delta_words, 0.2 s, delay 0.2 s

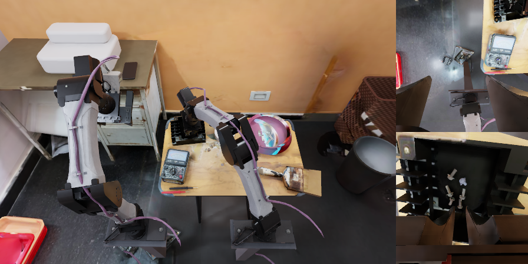R -65 877 603, -21 92 33, 97 14 22, 18. L -284 593 457, 2 88 48, 100 1 -5, 87. Camera 905, -2 82 57, 100 3 0

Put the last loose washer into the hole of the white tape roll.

R right 31 up 60 near 32 tipaway 3 ccw 1 tipleft 1 close 1 L right 0 tipaway 0
